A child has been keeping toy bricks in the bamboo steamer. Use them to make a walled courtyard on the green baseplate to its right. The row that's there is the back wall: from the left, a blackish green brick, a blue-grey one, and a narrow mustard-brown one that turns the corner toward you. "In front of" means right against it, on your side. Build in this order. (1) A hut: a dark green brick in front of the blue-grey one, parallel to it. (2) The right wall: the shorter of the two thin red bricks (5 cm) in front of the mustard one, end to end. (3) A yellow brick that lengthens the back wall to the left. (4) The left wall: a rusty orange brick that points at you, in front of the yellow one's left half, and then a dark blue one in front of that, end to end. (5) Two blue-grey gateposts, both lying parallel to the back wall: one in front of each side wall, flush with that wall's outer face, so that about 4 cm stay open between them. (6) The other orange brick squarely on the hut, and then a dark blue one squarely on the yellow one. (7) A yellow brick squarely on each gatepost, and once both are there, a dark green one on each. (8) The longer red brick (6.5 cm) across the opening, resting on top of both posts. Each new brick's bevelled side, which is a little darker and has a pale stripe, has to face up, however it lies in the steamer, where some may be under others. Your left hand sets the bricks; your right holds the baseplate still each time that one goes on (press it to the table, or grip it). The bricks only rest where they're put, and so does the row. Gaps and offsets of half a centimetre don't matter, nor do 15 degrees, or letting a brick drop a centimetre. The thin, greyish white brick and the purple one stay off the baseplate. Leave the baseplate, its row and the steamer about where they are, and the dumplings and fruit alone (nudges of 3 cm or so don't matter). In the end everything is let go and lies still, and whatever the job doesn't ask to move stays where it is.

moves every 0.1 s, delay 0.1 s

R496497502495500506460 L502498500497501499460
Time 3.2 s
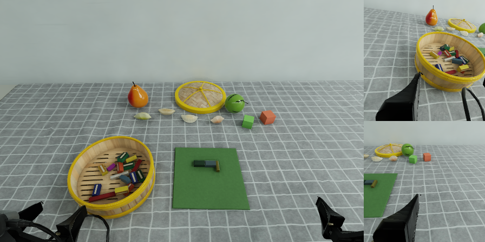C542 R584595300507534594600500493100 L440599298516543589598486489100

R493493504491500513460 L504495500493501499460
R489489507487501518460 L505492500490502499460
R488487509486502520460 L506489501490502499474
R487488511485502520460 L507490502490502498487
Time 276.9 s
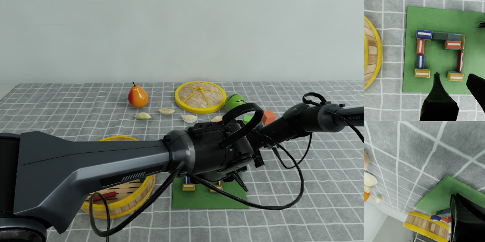C542 R538623350439579509530534411000 L515607323500595532600498505046

R500501499 L466494505499495502500
R501502499 L467496505499496501500
R501502499 L464497506500496501500
R501502499 L459498508500495500500
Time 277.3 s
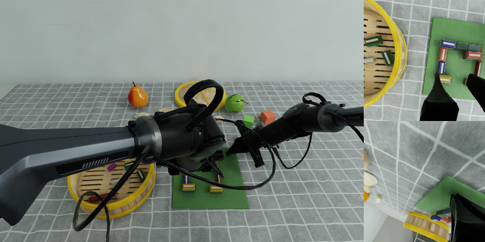C542 R538623350439579509530534411000 L503605326496595531599500512046

R501502499 L469498508500496499500
R500501499 L470499509501496499500
R500501499 L467500510501496499500
R500502499 L462501510501495499500
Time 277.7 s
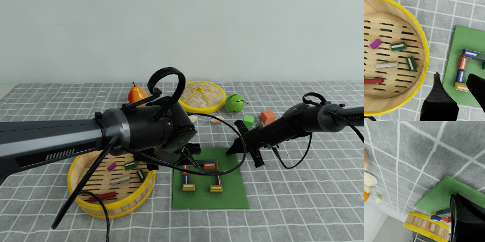C542 R538623350439579509530534411000 L491604329494595531598500519046

R501502499 L471500508501497499500
R501501499 L471502508501497499500
R501502499 L469503509501497499500
R501502499 L468504510501496499500
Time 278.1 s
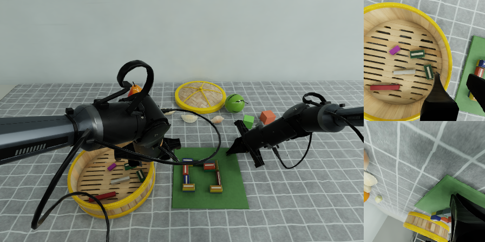C542 R538623350439579509530534411000 L479604332492595531597500524046

R500502499 L471504509501496499500
R500502499 L478506507
R501502499 L484508505501498499500
R501502499 L488508504
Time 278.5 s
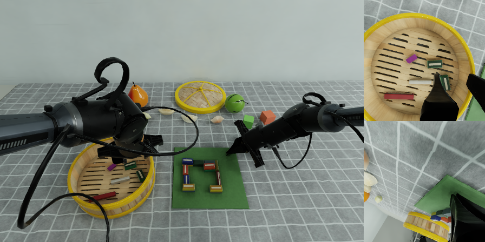C542 R538623350439579509530534411000 L469606335491595531596500529046

R501502499 L491507503
R500502499 L492506503501499499500
R500502499 L493505503
R501501499 L493505503
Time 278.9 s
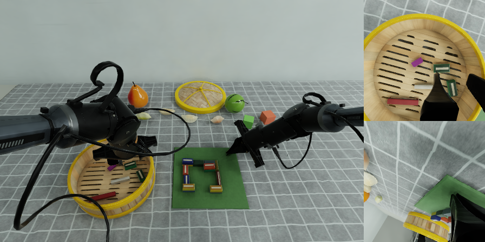C542 R538623350439579509530534411000 L466608336491595530595499531046

R501501499 L494505503
R501502499 L494505503501500500500
R500502499 L496504502
R500502499 L498502501
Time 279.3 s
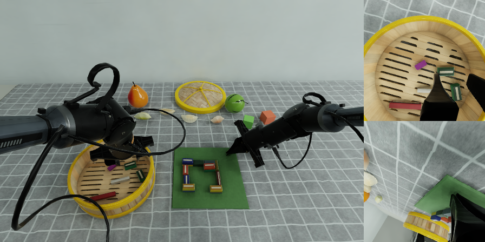C542 R538623350439579509530534411000 L464609337491595531595499532046

R501501499 L499502500
R501501499
R501502499
R500502499
R500502499
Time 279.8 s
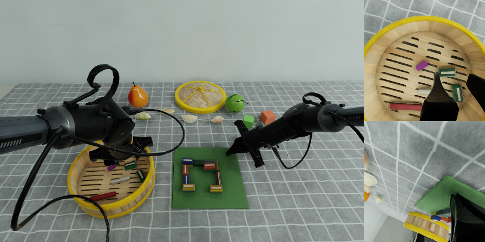C542 R538623350439579509530534411000 L463610337491595531595499532046

R501502499
R501501499
R501502499
R500502499 L501508501
R500502499 L502514502
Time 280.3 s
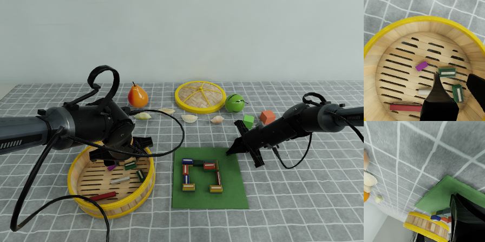C542 R538623350439579509530534411000 L463610337491594531595499532046

R501501499 L502515502
R501501499 L501516502
R501502499 L500515502
R500502499 L500515502
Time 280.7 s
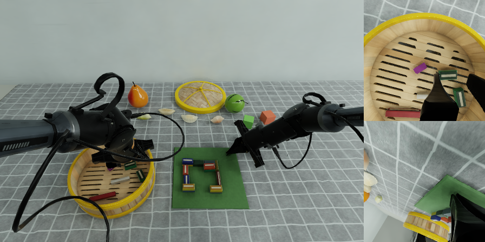C542 R538623350439579509530534411000 L464613338491594532595498531046

R500502499 L499513501
R501501499 L499513501
R501502499 L499513501
R501502499 L499514501
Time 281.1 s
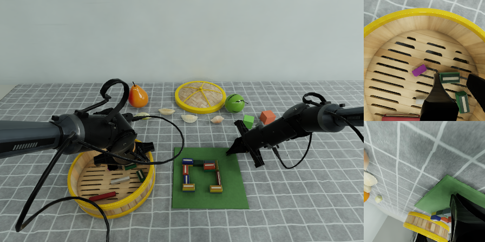C542 R538623350439579509530534411000 L464616338491594533595498531046

R501502499 L499511501
R500502499 L499507500
R500501499 L499505500
R501501499 L499505499
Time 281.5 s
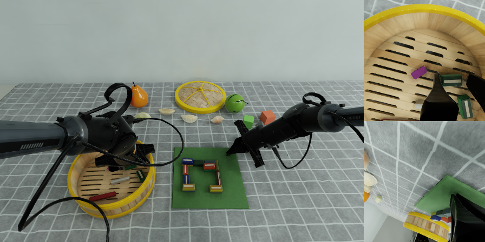C542 R538623350439579509530534411000 L464618339491594532595498531046

R501501499 L499505499
R501502499 L499505499
R500502499 L499504499
R500502499 L500502500
R500502499
R501502499
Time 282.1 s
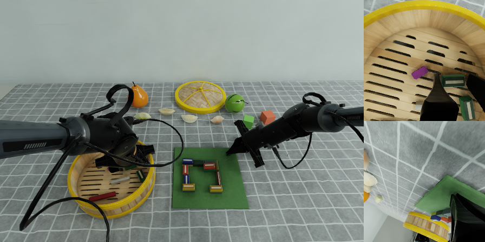C542 R538623350439579509530534411000 L463619339491594532595499532046

R501502499
R501502499
R501502499 L500499500500499500495
R500502499 L500499500500499500495
R501501499 L500499500500500500490
R501501499 L500499500500500500490
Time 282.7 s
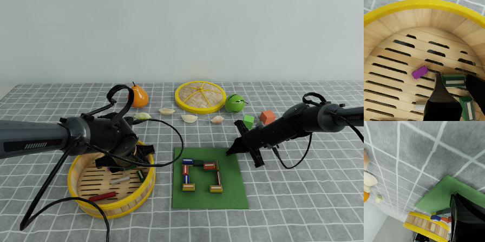C542 R538623350439579509530534411000 L463620339491594531595499532040

R501502499 L500499500500500500490
R500502499 L500500500500500500490
R500502499 L500500500500500500490
R500502499 L500499500500500500495
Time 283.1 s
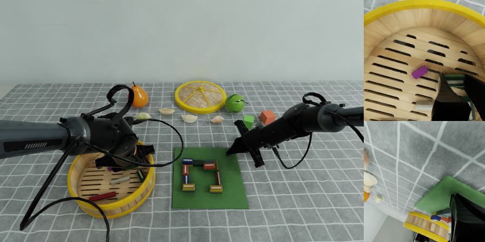C542 R538623350439579509530534411000 L463620339491594531595499532031

R501501499 L500500500500500500495
R501501499 L500500500500500500495
R501502499 L500499500500500500505
R501502499
R501502499
R500501499
R500501499
R500502499
R501502499
R501502499 L504485499500501500500
R501501499 L507470497
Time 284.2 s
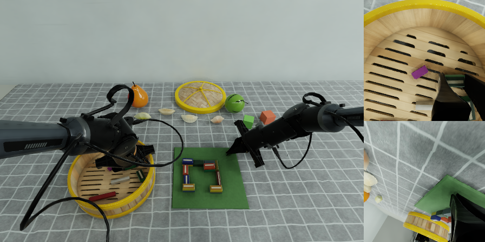C542 R538623350439579509530534411000 L463619339491594531595499532031

R501502499 L520455493500505500500
R501502499 L534448488500508500500
R500502499 L543461485499510500500
R500502498 L544476484499509501500
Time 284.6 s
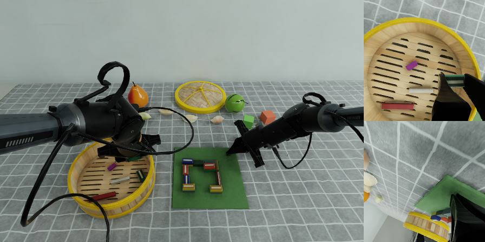C542 R538623350439579509530534411000 L470607338492594532596499528031

R501502499 L543488484499507501500
R501502499 L531494489499505501500
R501502499 L531499489499504501500
R500501499 L534501489499504501500
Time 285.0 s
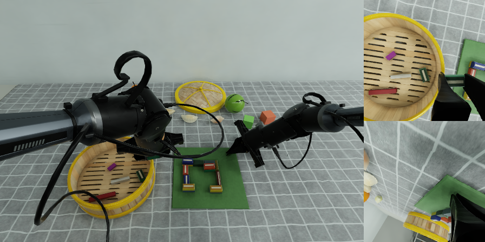C542 R538623350439579509530534411000 L483601334495594533598499519031

R500502499 L541502487499505501500
R501502499 L532502490500504501500
R501502499 L532503489500505501500
R501502499 L534504489500505502500
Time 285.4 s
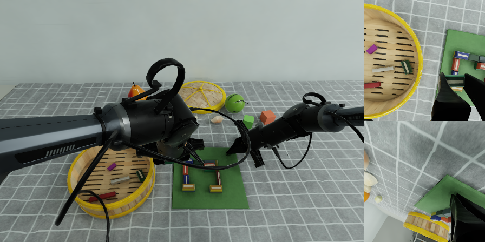C542 R538623350439579509530534411000 L495601330497595532599499514031

R500502499 L540504488500506502500
R500501499 L531504490500504502500
R501501499 L530508490500504502500
R501502499 L531511491500505502500
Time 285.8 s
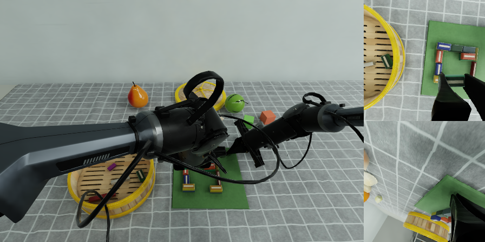C542 R538623350439579509530534411000 L507603327498595532600500508031

R501502499 L533513490501505501500
R500501499 L529511491501505501500
R500501499 L523511492501504501500
R501502499 L519511495501503501500
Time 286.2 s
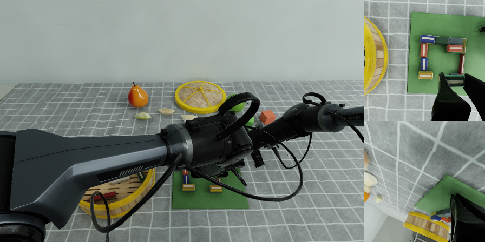C542 R538623350439579509530534411000 L517606324499595532600500503031

R501502499 L515511496
R501502499 L513509496501502501500
R501502499 L511507497
R500501499 L510506497501502500500
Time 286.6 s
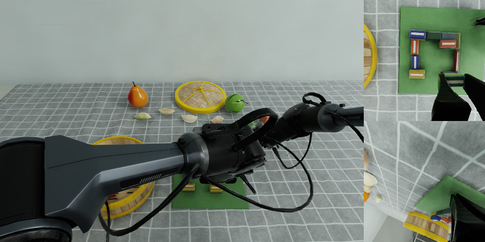C542 R538623350439579509530534411000 L521610322498595532600501501031

R500501498 L509506498
R500502499 L509506497501502500500
R501502499 L509506497
R501502499 L508504498
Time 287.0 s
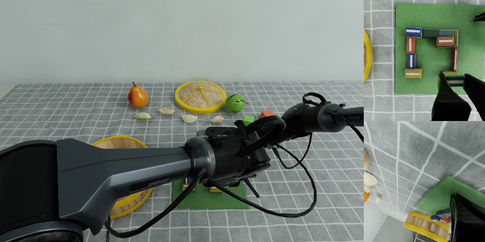C542 R538623350439579509530534411000 L523612321498595531600502500031

R501502499 L506502499
R501502499 L505501500
R501502499 L504500500
R501502499 L504501500
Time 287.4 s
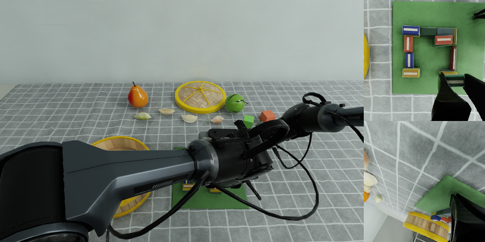C542 R538623350439579509530534411000 L523612321498595531600502500031

R500502499 L504501500
R500501499 L503501500
R500502498 L503500500
R501502499
R501502499
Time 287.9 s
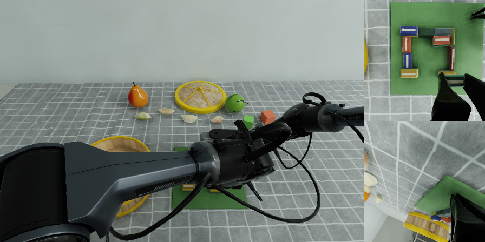C542 R538623350439579509530534411000 L524612321498595532600502499031

R501501499
R500502499
R501502499 L500504501501501500500
R501502499 L500507501502501500500
R501502499 L500509501503501500500
R500501499 L497511500
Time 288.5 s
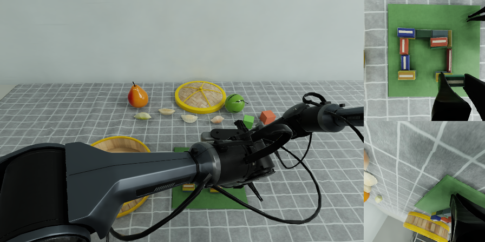C542 R538623350439579509530534411000 L525613322500594534600501498031

R500501499 L496512499
R501502499 L496512499
R501502499 L496510498
R501501499 L496509498
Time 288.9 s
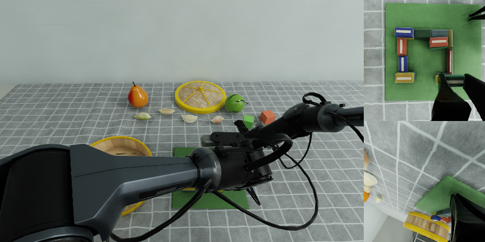C542 R538623350439579509530534411000 L526615322501593536600500498031

R500502499 L495507498
R500502499 L495506498
R501502499 L495505498
R501501499 L495505498
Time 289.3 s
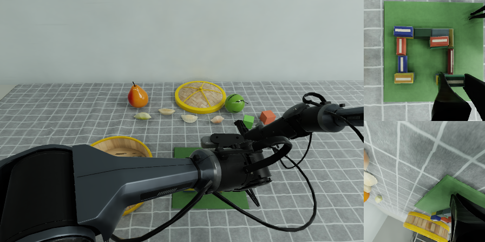C542 R538623350439579509530534411000 L526616322501593536600500498031

R501502499 L496505498
R500502499 L496504498
R500501499 L498502499
R501501499
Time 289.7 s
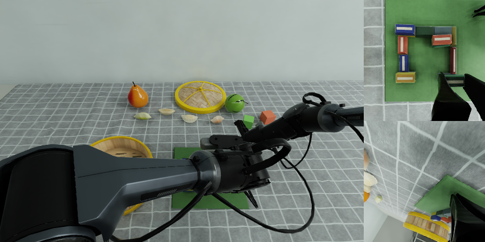C542 R538623350439579509530534411000 L525617322499594535600501498031

R501502499
R501502499
R500502499 L500500500500500500514
R500502498 L500500500500500500514
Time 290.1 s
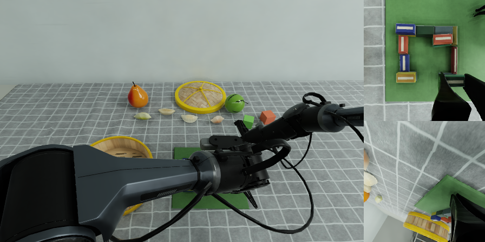C542 R538623350439579509530534411000 L525617322499594535600502498033

R501501499 L500500500500500500509
R501502499
R501502499
R501502499
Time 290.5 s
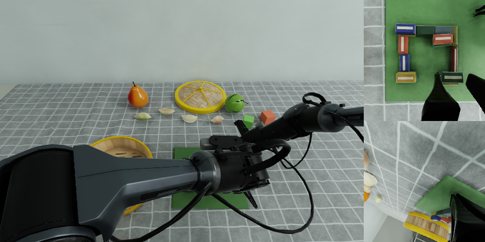C542 R538623350439579509530534411000 L525617322499594535600502498044

R500501499
R500501499
R500502499 L496487500500502501500
R501502499 L493474499500504501500
R501502499 L481464500499512501500
R501502499 L469458501497518501500
R500501499 L460467503496521502500
R500501499 L455477506497521502500
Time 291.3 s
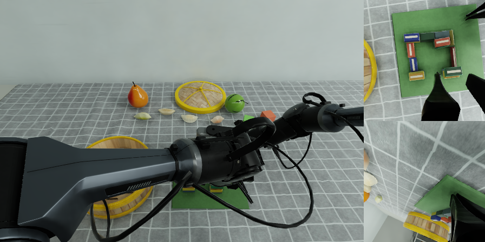C542 R538623350439579509530534411000 L519608321503594534599503484044

R501502499 L466486504498517501500
R501502499 L467490504498518499500
R501502499 L465491504499519499500
R500502499 L471492503499517498500
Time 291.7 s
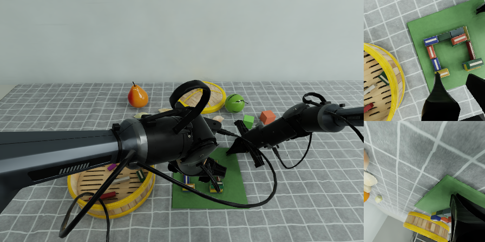C542 R538623350439579509530534411000 L506604323506595529593505464044

R500502499 L469493505500517498500
R501502499 L465494506500518498500
R501502499 L471495504500516498500
R501502499 L468495504501517498500
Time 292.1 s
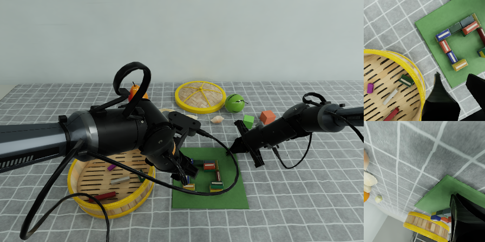C542 R538623350439579509530534411000 L494603324511596526584504446044

R500502499 L466496505501518497500
R500501499 L471496504502517497500
R501502499 L471499505502517497500
R501502499 L473500505502516497500
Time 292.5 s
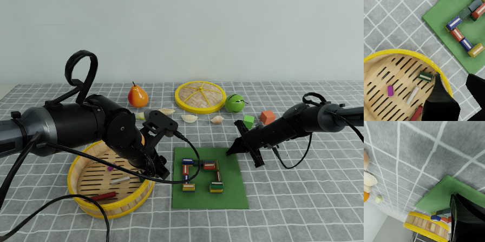C542 R538623350439579509530534411000 L484603325516596522574503433044

R501502499 L474501504502515497500
R501502499 L481499504503511497500
R500501499 L487502503503509497500
R500501499 L491503504503507497500
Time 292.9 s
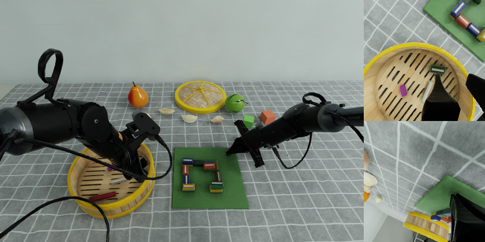C542 R538623350439579509530534411000 L475605326521596519562502421044

R500502499 L492505503502507497500
R501502499 L493504504502506498500
R501501499 L494504503502505498500
R501502499 L495505503502504498500
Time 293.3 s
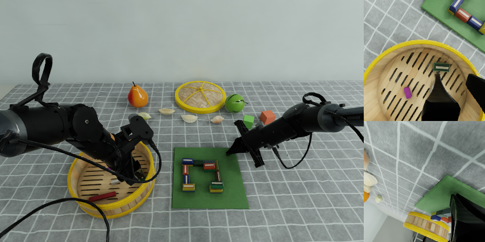C542 R538623350439579509530534411000 L472607326524595519555503416044

R501502499 L495506503501503498500
R500501499 L495506503501503498500
R500502499 L496505503
R500502499 L498503502
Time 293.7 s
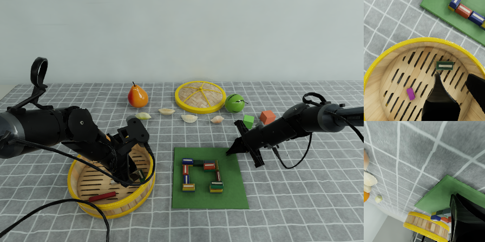C542 R538623350439579509530534411000 L470609326526595519551504414044

R501502499 L499501502
R501502499
R501502499
R501501499
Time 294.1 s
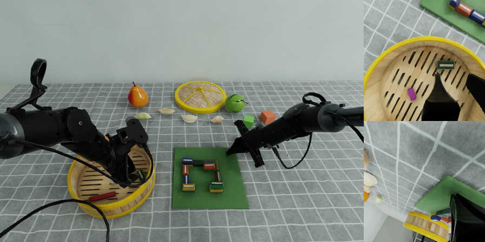C542 R538623350439579509530534411000 L470609327526595519550504413044

R501501499
R500502499
R500502498
R500502498
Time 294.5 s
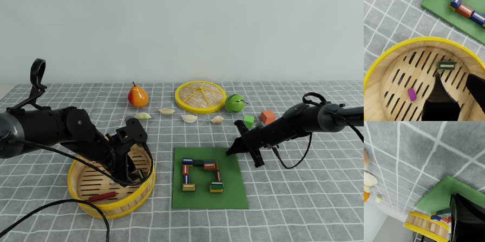C542 R538623350439579509530534411000 L470609327527594519551503414044

R501502499 L504507502499502500500
R501501499 L507513504498502499500
R501502499 L507513505498502499500
R501502499 L506511505
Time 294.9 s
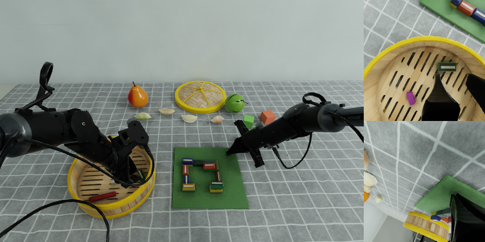C542 R538623350439579509530534411000 L470613327527595517550501413044

R500502499 L505509505
R500502498 L504508505
R500502499 L504507503
R501501499 L504508501
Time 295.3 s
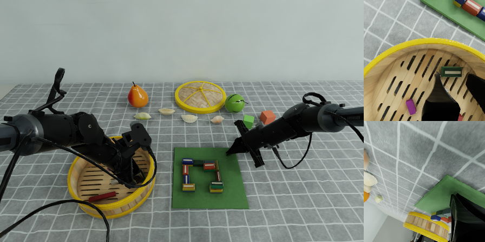C542 R538623350439579509530534411000 L471616329528595517550501413044

R501501499 L504508500
R501502499 L505509500
R501502499 L504506499
R501501499 L504503499
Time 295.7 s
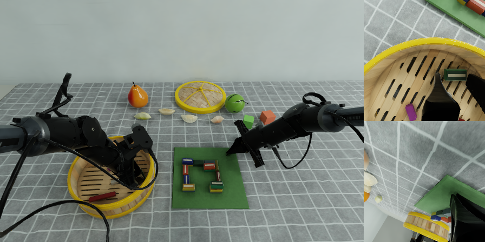C542 R538623350439579509530534411000 L472619329528594517550501414044

R500501499 L503501498
R500502499 L503500498
R501502499 L503500498
R501502499 L503500498
R501502499 L503500498
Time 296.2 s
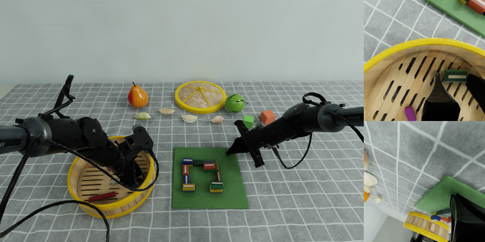C542 R538623350439579509530534411000 L472619329528594517550501413044

R500502499
R500502498
R500501499
R501502499
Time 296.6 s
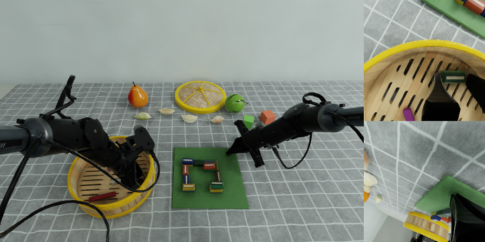C542 R538623350439579509530534411000 L473619329528594517549501413044

R501501499 L500500500500501500495
R501501499 L500500501500501500495
R501502499 L500500500500500500490
R501502499 L499500500500500500490
R500501499 L499500500499500500490
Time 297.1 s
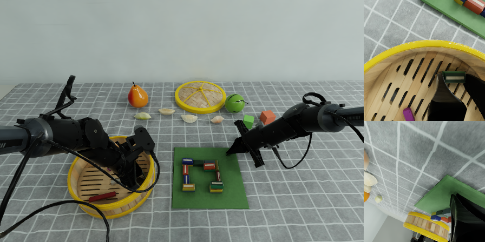C542 R538623350439579509530534411000 L473619329528594517549501413034

R500502498 L500500500500500500490
R500502499 L500500500500500500490
R501502499 L499500500500500500495
R501502499 L500500500500500500495
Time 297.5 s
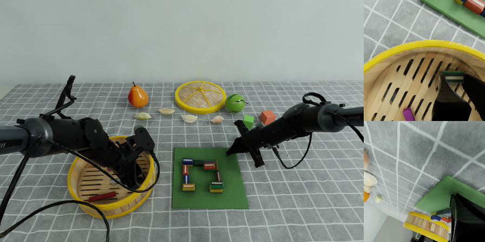C542 R538623350439579509530534411000 L473619329528594517549501413031

R501501499 L500500500500500500495
R501501499 L500500500500500500505
R500502499
R500502499
R500502499
R501502499
R501501499
R501501499
R501502499 L499485500499497500500
R501502499 L499470499499495500500
R501501499 L502453499498487501500
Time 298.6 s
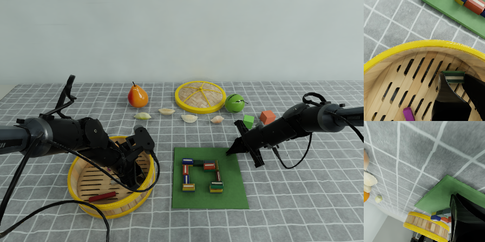C542 R538623350439579509530534411000 L472618329528595516550500413031

R500502498 L505442500498481502500
R500502498 L510439499498476502500
R500502499 L513441497498474503500
R501501499 L521452494499475502500
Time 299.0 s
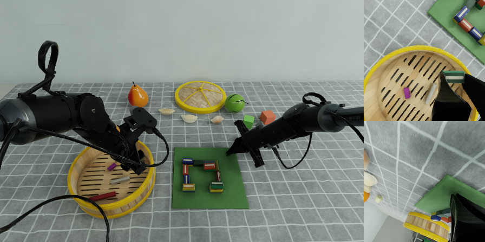C542 R538623350439579509530534411000 L475602329523596518566498425031

R501501499 L528462492499476502500
R501502499 L526473493500481501500
R501502499 L530484493501481501500
R501502499 L534494493501481501500
